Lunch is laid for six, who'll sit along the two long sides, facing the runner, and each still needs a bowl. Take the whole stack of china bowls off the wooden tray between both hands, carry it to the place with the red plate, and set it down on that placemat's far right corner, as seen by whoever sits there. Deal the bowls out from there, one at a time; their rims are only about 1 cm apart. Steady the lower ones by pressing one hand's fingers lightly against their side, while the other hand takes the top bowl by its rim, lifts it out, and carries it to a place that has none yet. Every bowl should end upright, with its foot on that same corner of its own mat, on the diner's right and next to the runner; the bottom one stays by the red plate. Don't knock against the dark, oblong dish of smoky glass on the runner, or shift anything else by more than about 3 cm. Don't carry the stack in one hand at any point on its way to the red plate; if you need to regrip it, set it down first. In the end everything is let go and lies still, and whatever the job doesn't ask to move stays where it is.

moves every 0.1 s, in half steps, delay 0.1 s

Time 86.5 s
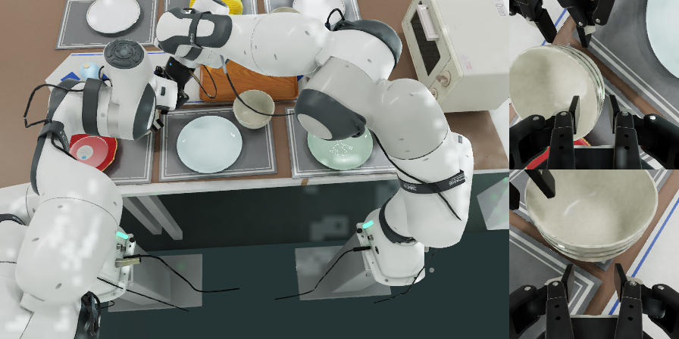C565 R431727401446575460440500580046e542627348 L428714381482597519566526430033e423629251

R499500496
R499500496
hold
hold
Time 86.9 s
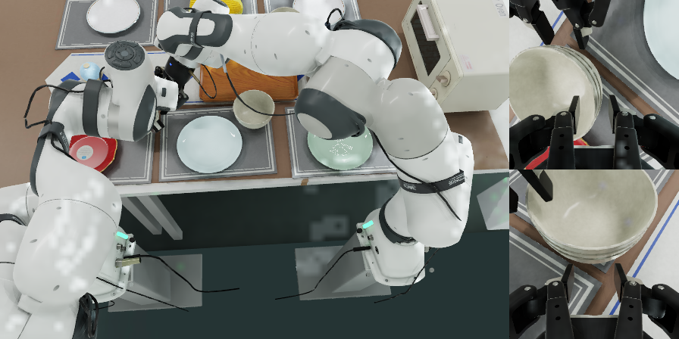C565 R430727400446574460440500580046e542627348 L428714381482597519566526429033e422629251

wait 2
R497500497
R491500492 L498500501
R491500492 L498500501500500500467
R491502492 L498500501500500500467
R494502495 L500500500500500500468
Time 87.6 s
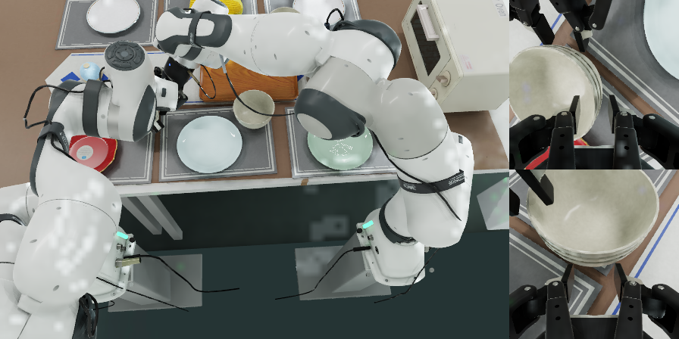C565 R430726399446574459440500580046e541627348 L428715381482597519566526429017e422629251

R497502497 L500498500500500500483
hold
Le512510498
Le514512498
R497500499
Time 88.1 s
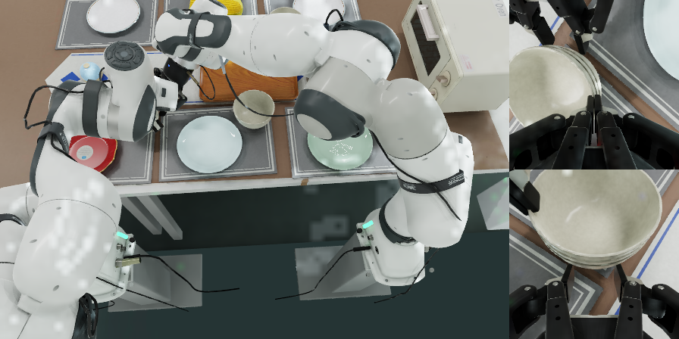C565 R429727399446574459439500579046e541627348 L428715381483597519566526430004e422630251

L498490501
R498500501 L498482501
R498500501 L498462501
R498500501 L499442503
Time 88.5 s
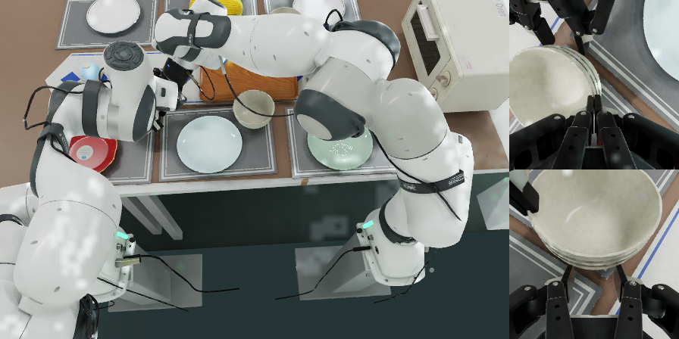C565 R429727399446574459440500580046e541627348 L428714381483597519567526430004e423630250

L499444503
R500502500 L497440505
L493442504498504507497
R501502502 L491444505499502509497
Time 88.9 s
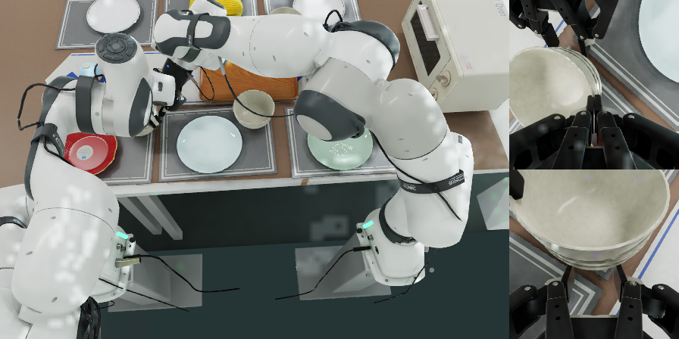C565 R429727399446574460440500580046e541627348 L429707381486597520567524430004e423633249

R501500502 L489446506499502509497e518510503
R501500502 L489456506499502509497
L487460504499502509497
R500500500 L485462505499502509497
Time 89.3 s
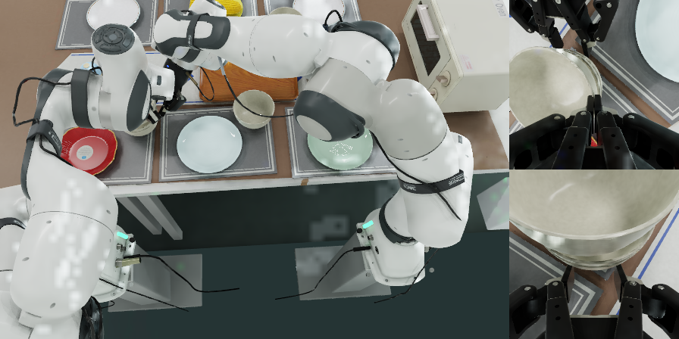C565 R429727399446574460440500580046e541627348 L430704381486597520567524430004e423634248

R500500500 L484462503499502509497
L484462503499502509497
L485466505499500509497
L485468505499500509497
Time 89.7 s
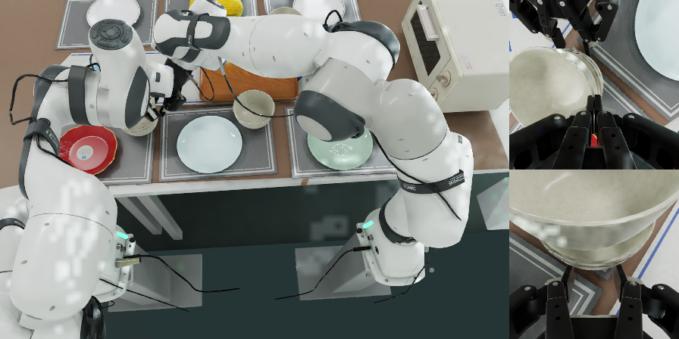C565 R429727399446574460440500580046e541627348 L430701380486597520567524430004e424634248

L483472505499500509497
L483476505499500509497
L482478504499500509497
L482478504499502509497
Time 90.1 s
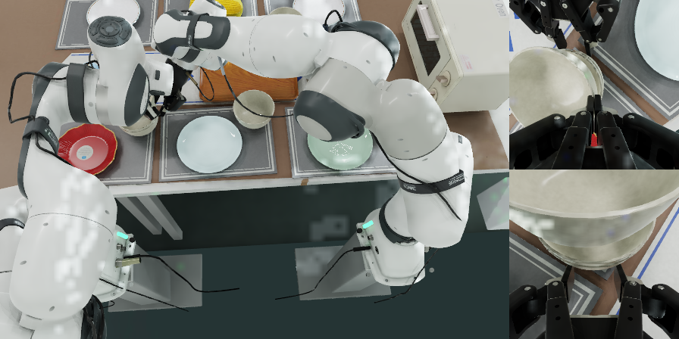C565 R429727399446574460440500580046e541627348 L430700381486597519567524430004e424634248

L482478504499502509497
L487482504500502506497
L493488504
L497496503
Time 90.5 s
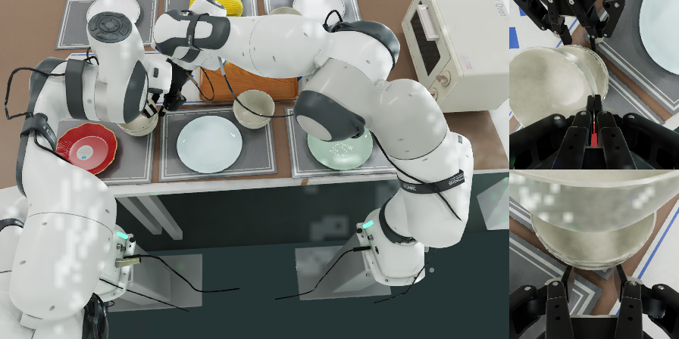C565 R429727399446574460440500580046e541627348 L428698381483597519566526429004e425634248

hold
hold
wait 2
L476500510500514500497
L450498522500528500497
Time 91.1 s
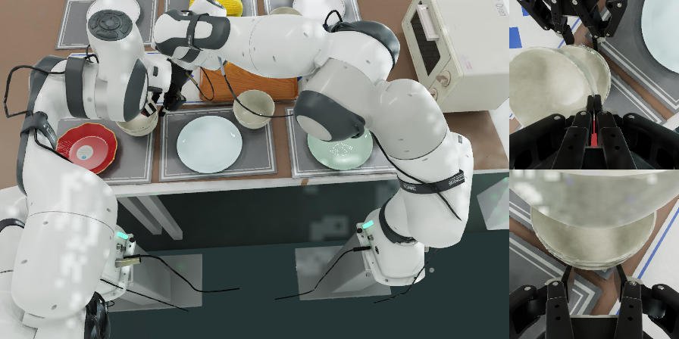C565 R429727399446574460440500580046e541627348 L428697381482597519564526428004e425634249

L427498536500538500497
L416502546501544497497
L421508555501546496497
L432514564499550496497
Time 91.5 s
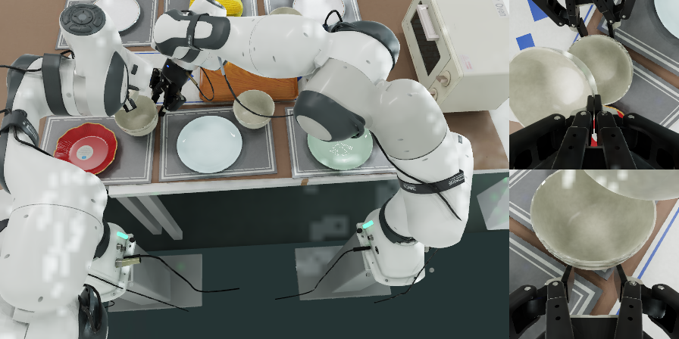C565 R429727399446574460440500580046e541627348 L416694386485596524546528416004e424631250

L451518577496552495497
L465522587494552495497
L481526598492550494497
L494526607492548494497
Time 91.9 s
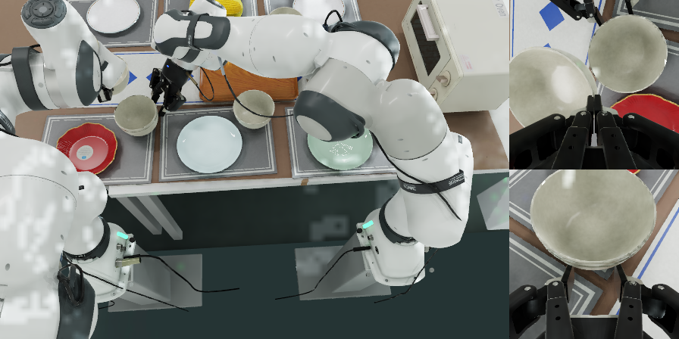C565 R429727399446574460440500580046e541627348 L407693395491595528521530407004e421623257

L505522614492548494497
L510522618491548492497
L511522620491548492497
L509524621491546492497
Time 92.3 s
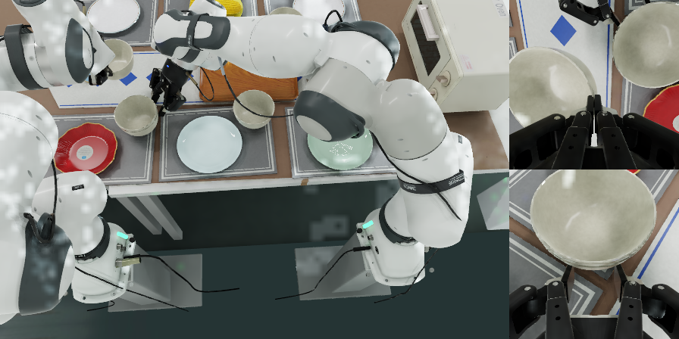C565 R429727399446574460440500580046e541627348 L406693409498596528496528404004e416610272

L511526620493544492497
L515530621494544494497
L519532620494542494497
L526534620494540494497e431460658
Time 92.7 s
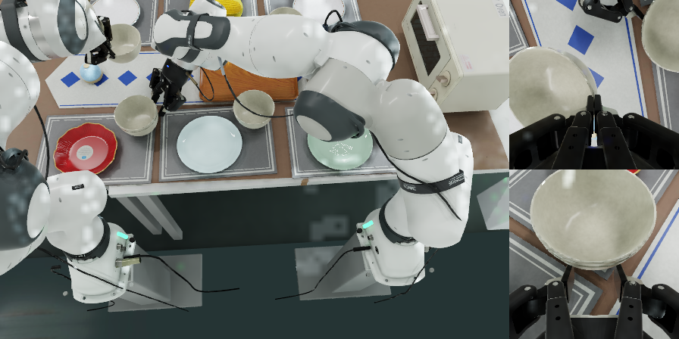C565 R429727399446574460440500580046e541627348 L406692425505596527470527408004e408601291

L532538620494536494497
L538540618495534491497
L548546617495532491497
L554550615496530493497
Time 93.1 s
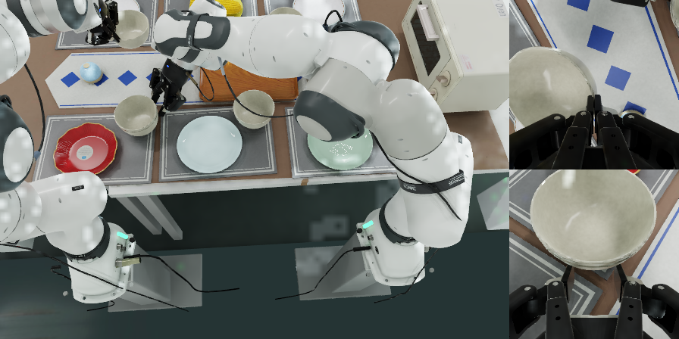C565 R429727399446574460440500580046e541627348 L408692437509596525455526415004e403598305

L559552611494528494497
L562552610494526494497
L566554609494524494497
L568556608493524492497
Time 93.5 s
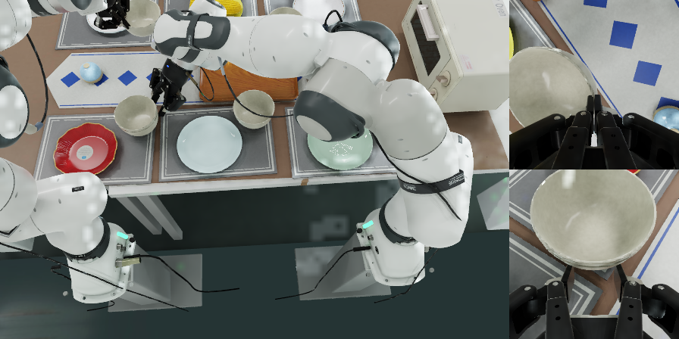C565 R429727399446574460440500580046e541627348 L413693451512596524443526422004e398598320

L569562606493524492497
L568566602491524492497
L566584594491522492497
L563598587491520492497
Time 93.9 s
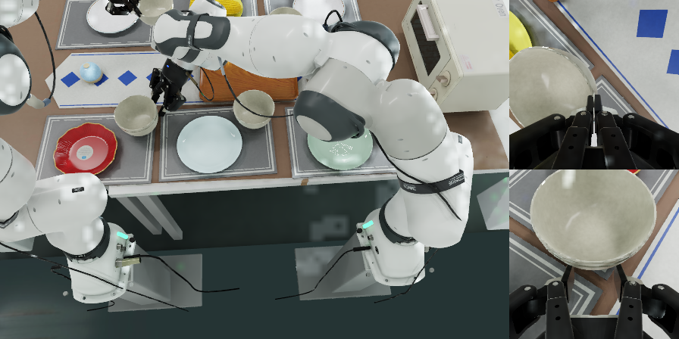C565 R429727399446574460440500580046e541627348 L420696465515596522432526431004e395602335

L552620563491512492497
L544634545491506492497
L534630529494502494497
L531622519496500493497
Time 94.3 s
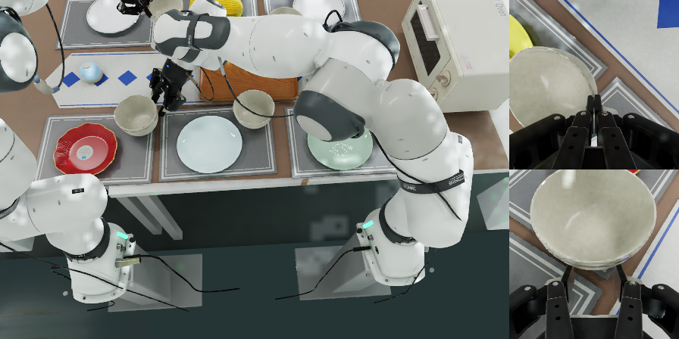C565 R429727399446574460440500580046e541627348 L423708470516597519430525434004e393606345

L530602514496500495497
L528590510496500495497
L525574507
L525564505498498494497
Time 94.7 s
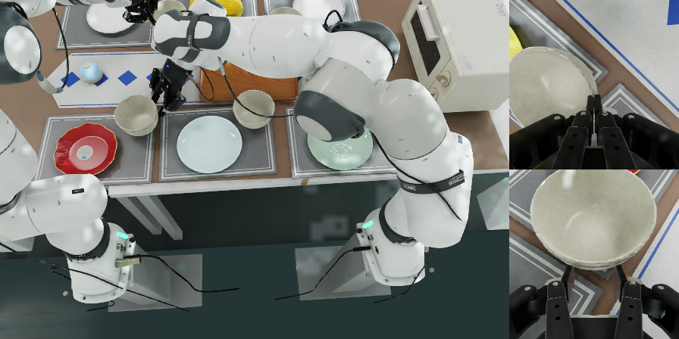C565 R429727399446574460440500580046e541627348 L423713471517597518429525434004e392608349

L524558503498498494497
L524556503496498495497
L523556501496498495528
L523556501496496495528
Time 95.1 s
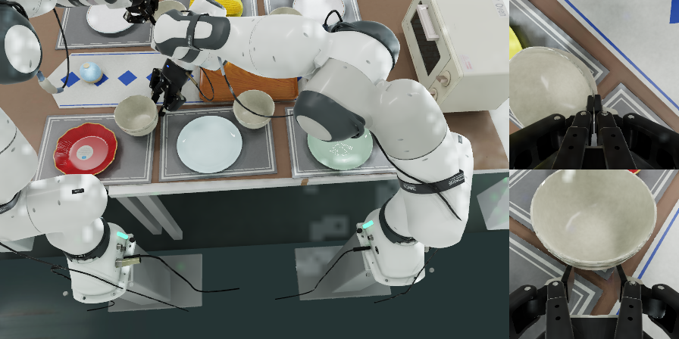C565 R429727399446574460440500580046e541627348 L423714472517597519429525434004e392609350

L521552502496496495528
L516542499497496497516
L500492487497496497500
L487442479
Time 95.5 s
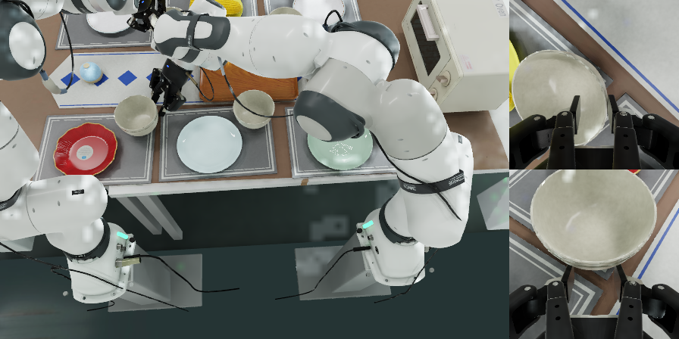C565 R429727399446574460440500580046e541627348 L426720472519597518430526434032e392609351

L471416457499488498500
L462408432497484499500
L464424426496484501500
L459448404496480501500
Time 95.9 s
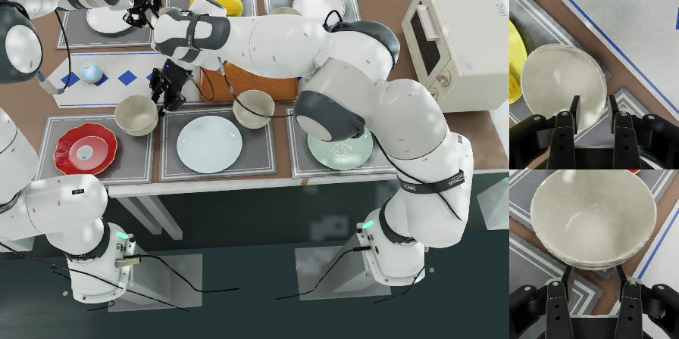C565 R429727399446574460440500580046e541627348 L423711470518596520433527431032e392607347

L457468392496476501500
L452480381496472499500
L447482380498470501500
L447482378500468500500
